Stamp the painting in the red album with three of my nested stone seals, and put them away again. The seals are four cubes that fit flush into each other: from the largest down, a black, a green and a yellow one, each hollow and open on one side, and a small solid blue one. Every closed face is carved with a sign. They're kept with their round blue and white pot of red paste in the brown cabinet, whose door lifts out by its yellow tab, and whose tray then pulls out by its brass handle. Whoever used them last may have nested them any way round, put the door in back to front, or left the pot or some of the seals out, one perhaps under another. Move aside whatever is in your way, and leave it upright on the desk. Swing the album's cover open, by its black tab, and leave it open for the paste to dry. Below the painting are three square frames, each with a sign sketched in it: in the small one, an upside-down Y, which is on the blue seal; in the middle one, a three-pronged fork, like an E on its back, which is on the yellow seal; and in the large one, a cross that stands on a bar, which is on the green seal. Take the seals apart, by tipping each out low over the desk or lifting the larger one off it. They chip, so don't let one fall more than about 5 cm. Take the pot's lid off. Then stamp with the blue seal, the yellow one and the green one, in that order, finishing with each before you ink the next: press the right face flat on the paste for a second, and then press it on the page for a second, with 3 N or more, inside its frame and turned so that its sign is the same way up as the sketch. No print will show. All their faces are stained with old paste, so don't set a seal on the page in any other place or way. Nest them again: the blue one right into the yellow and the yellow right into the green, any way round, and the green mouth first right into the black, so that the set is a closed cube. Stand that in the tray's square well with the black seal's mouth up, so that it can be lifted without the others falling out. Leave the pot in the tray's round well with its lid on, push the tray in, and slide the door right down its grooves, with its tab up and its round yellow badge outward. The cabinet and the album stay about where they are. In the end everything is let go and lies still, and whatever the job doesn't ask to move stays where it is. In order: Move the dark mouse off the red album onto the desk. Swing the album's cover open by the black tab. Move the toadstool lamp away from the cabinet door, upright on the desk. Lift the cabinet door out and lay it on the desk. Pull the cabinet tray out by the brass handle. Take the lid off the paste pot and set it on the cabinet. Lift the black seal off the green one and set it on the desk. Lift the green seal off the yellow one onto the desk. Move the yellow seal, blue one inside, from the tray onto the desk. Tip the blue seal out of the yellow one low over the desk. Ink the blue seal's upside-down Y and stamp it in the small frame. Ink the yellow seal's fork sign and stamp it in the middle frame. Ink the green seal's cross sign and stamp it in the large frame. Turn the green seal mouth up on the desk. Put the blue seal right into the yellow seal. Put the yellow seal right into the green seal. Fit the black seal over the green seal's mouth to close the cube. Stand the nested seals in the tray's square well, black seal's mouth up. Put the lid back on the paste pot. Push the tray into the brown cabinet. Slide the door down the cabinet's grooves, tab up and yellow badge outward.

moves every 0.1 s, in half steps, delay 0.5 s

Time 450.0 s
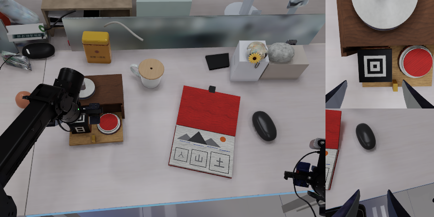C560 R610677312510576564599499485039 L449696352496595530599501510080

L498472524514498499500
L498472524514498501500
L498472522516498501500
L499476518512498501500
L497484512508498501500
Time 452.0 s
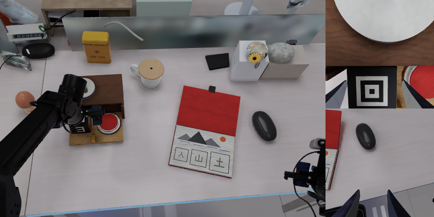C560 R610677312510576564599499485039 L449707357496594534599500512080

L500506498498500500460
L500506498498500500460
L500506498498502500460
L500506498498502500460
L500506498498502500460
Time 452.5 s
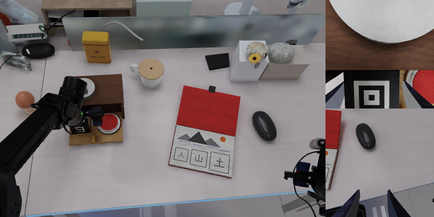C560 R610677312510576564599499485039 L449708357496594534599500512080

L500506498500500500460
L500500496
L500496494
L499484492
L499474490
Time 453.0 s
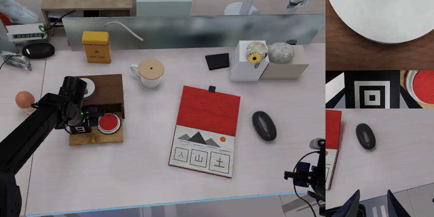C560 R610677312510576564599499485039 L449708357496594534599500512058

L497462490
L498452494
L500444496
L500442500
L500438502
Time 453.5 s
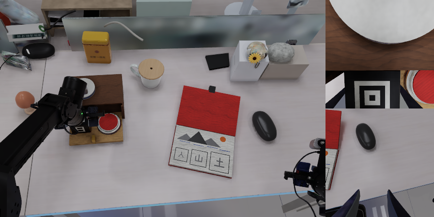C560 R610677312510576564599499485039 L449708357496594534599500512058

L502436504
L502438506
L502442506
L502458506
L500474504
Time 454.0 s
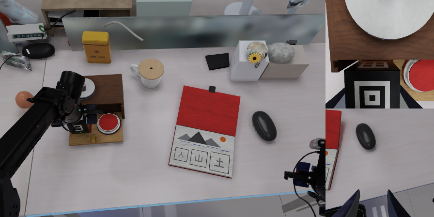C560 R610677312510576564599499485039 L448701356496595531599501512058

L500482502
L502482504
L502482504
L500482504
L500484504
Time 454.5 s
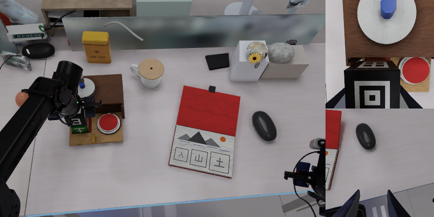C560 R610677312510576564599499485039 L448693356496595532599501512058

L502486504
L500490504
L500496502
hold
hold
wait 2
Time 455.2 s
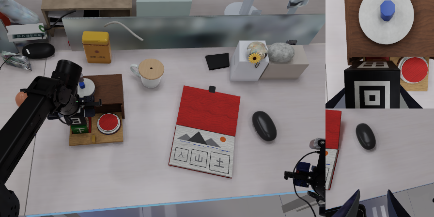C560 R610677312510576564599499485039 L449692357496594533599500512058

L497502486
L492502471
L486506449498498500490
L480510436
L479510432500496500490
L479510432
L479512432500496500490
L479514430
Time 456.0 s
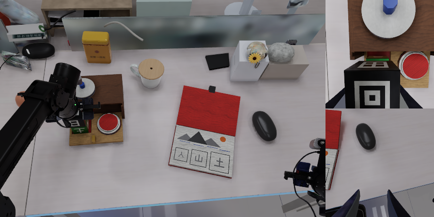C560 R610677312510576564599499485039 L448691353496594534599500512058

L485512455
L483512453500496500490
L480514442
L475516426498494500490
L483512455
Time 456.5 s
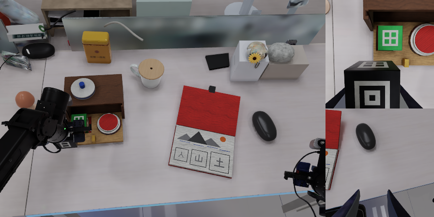C560 R610677312510576564599499485039 L443693336495594534599500513058

L483514457
L478518444498494500490
L473522428496494500490
L463526433496494500490
L454530441496492500490
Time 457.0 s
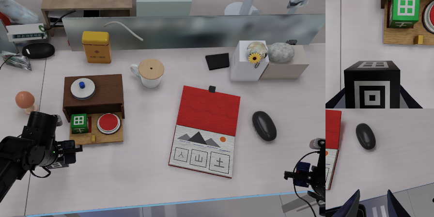C560 R610677312510576564599499485039 L439694322495594534599500515058

L461526453496494500490
L459528489498494500490
L453530515498494500490
L454530523498494500490
L470528522
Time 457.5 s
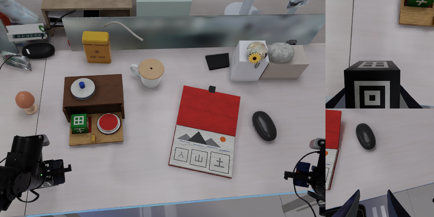C560 R610677312510576564599499485039 L431698307492594534598500522058

L482530521498498498490
L489528519
L493520512
L498520504
L500524498
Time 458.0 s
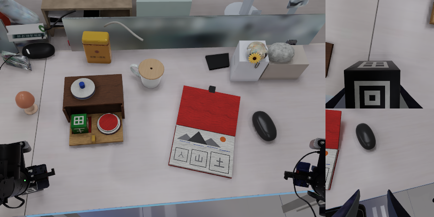C560 R610677312510576564599499485039 L420703308489593534596501528058

L502528496
L502522498
L502520498
L502522496
L502522494
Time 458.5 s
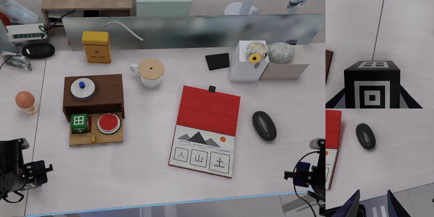C560 R610677312510576564599499485039 L419707311489593534596501529058

L502518494
L502512496
L502510498
L502508498496500498523
L502508498496500498523
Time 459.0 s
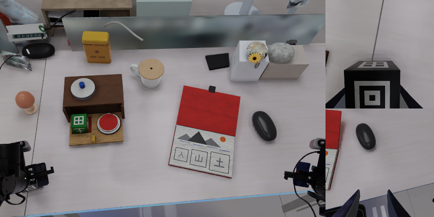C560 R610677312510576564599499485039 L418709310489593534596501529058

L502508496496500498520
L502510494
L502508494
L502506496
L502504496
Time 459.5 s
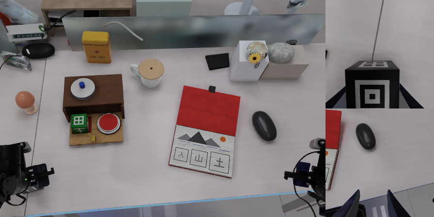C560 R610677312510576564599499485039 L418710310489593534596501529077

L502502496
L500502496
hold
hold
hold
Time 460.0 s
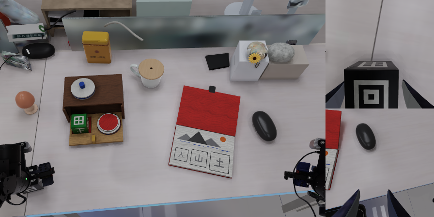C560 R610677312510576564599499485039 L419711310489594533596501529080

hold
L501492492
L501486484
L501466480
L504452478
L505436488
L504432498502502500500
L516450527510504503492
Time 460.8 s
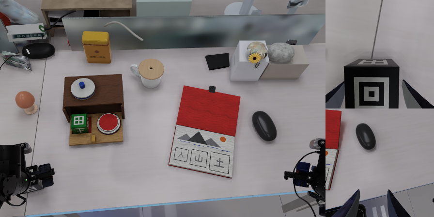C560 R610677312510576564599499485039 L419710309489594533596501529080

L528468550518506505492
L537484567526506506494
L537488575531504508500
L528494562526502506500
L530498558526502506500
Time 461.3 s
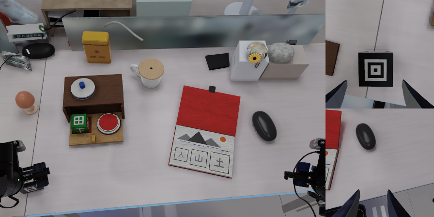C560 R610677312510576564599499485039 L420698307490593534596500528079

L535498565530502506500
L530496554526502506500
L530494556528502506500
L536494563532502506500
L530496552526502504500
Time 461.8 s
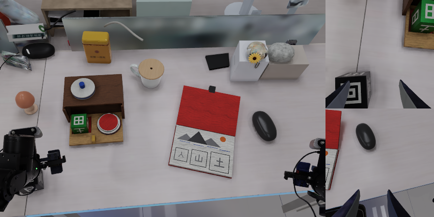C560 R610677312510576564599499485039 L429697321489585551598500522072

L532494554528502504500
L534496557530502504500
L531498548526502504500
L523494542526502502500
L521496538524502504500
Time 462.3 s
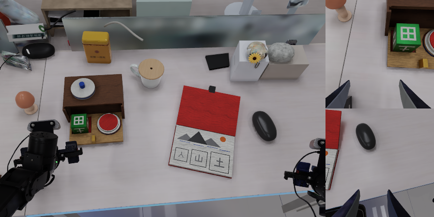C560 R610677312510576564599499485039 L437698331488575565599501517072

L522500532520502503500
L518496527518502503500
L512496523516500501500
L507494519512500501500
L507494517510500503500
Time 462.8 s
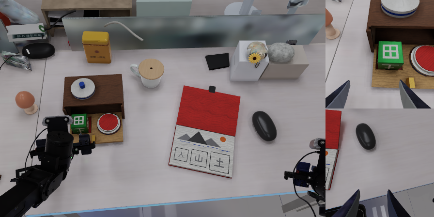C560 R610677312510576564599499485039 L445700342489562578599500514072

L507494517512500503500
L509496517512500503500
L509496517512500501500
L507496513510500501500
L503494508506500500500
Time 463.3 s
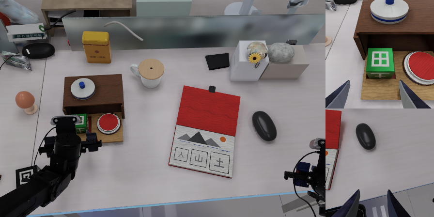C560 R610677312510576564599499485039 L448702345490556582599500512072

L500492506
L500492504
L500492504
L500492504
L500492504
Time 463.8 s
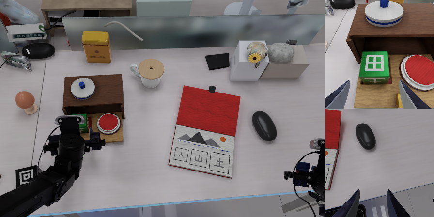C560 R610677312510576564599499485039 L450703348490552585599500511072

L500494504
L500496502
L500496502
hold
L499502510
L499508520
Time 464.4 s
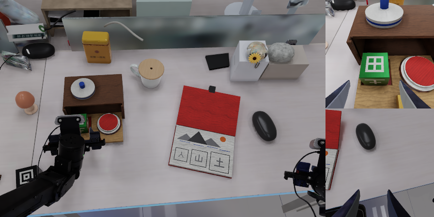C560 R610677312510576564599499485039 L450702348490551585599500512072

L496522532500500500495
L493534540500500500495
L493536536
L496530530
L499518518
L499510510
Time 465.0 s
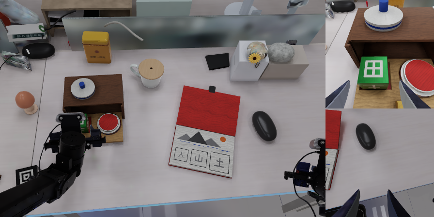C560 R610677312510576564599499485039 L449703351489550586599501512070

L502504504
hold
hold
hold
L500504500500502500460
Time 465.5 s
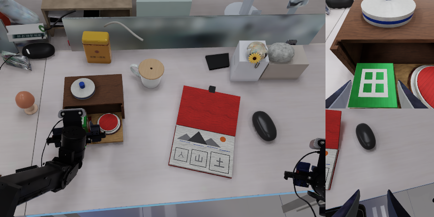C560 R610677312510576564599499485039 L448710357489550586599501513067

L500502500500502500460
L500502498500500500460
L500502498500500500460
L498502498500500500460
L498502498500500500460
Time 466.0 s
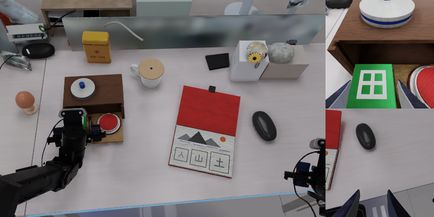C560 R610677312510576564599499485039 L448710357489550586599501512060

L500498496
L500496496
L498484496
L498472496
L498460498
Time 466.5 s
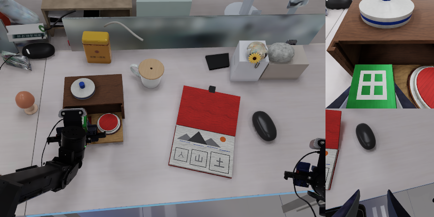C560 R610677312510576564599499485039 L448710358490550586599500512048

L500456500
L500446504
L502440506
L502442506
L502446506
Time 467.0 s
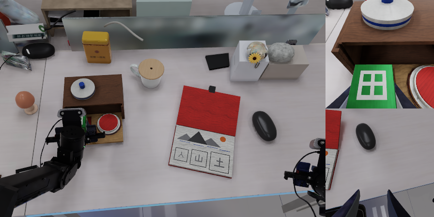C560 R610677312510576564599499485039 L448708356490551585599501511048

L502464504
L500478504
L500486504
L502484504
L502484504
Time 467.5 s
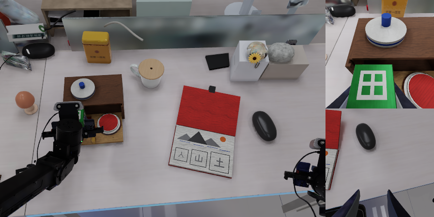C560 R610677312510576564599499485039 L448698357490552585599501511048

L502484506
L502486504
L500488504
L500492502
L500496502
hold
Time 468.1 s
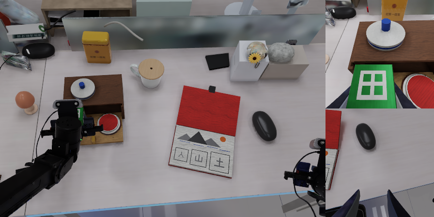C560 R610677312510576564599499485039 L448696357490551585599501511048

hold
L505498484500504500490
L512500467500508500490
L516504443500514500490
L519510427498518500490
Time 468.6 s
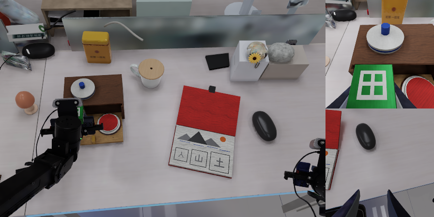C560 R610677312510576564599499485039 L448695357490550586599501512048

L517508427498518500490
L517508427500520500490
L517508425498520500490
L519510427498520502490
L519516427498520502490
L518528423496520502490
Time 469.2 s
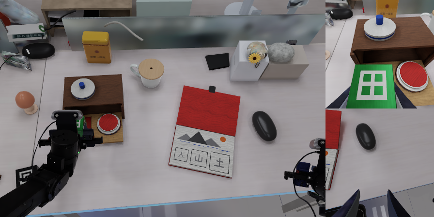C560 R610677312510576564599499485039 L451694344497550587600500503048

L514528439494516502490
L514538445496516502490
L514550445496514502490
L513548453496514502490
L510538467498510500490
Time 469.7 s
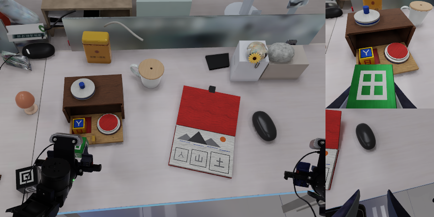C560 R610677312510576564599499485039 L454695327510548587599500489048

L508532474500508500490
L508534476500508500490
L505532486
L504528494
L504522496
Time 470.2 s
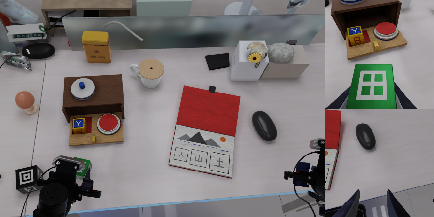C560 R610677312510576564599499485039 L457703316517549585598500480048

L502516496
L502518494
L500522494
L500522494
L500516494
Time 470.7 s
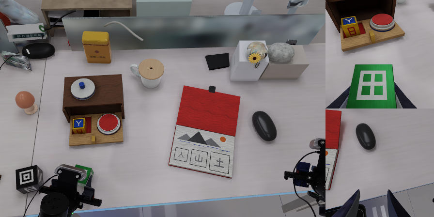C560 R610677312510576564599499485039 L457708314519549585597500478048

L500514494
L498516494
L500514494
L500510494496502502523
L500510494496502502523
